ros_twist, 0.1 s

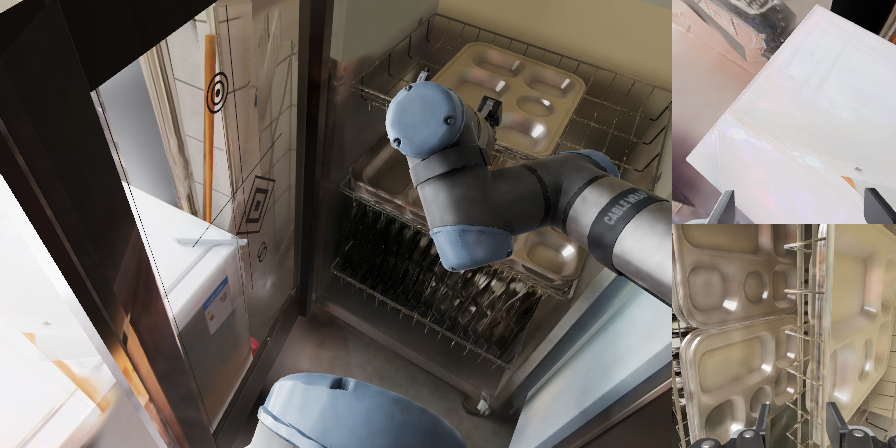R 555 -234 558, 52 -61 -60, 46 -40 80, 42. L 373 537 612, 48 1 -88, 0 -100 -1, 87. Camera 26 119 1019, 64 -16 -75, -15 -98 8

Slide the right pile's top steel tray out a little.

right_twist: {linear: {x: -0.058, y: -0.069, z: -0.232}, angular: {x: -0.09, y: 0.17, z: -0.20}}
right_gripper: {position: 0.035}
left_twist: {linear: {x: 0.000, y: 0.000, z: 0.000}, angular: {x: 0.00, y: 0.00, z: 0.00}}
left_gripper: {position: 0.087}
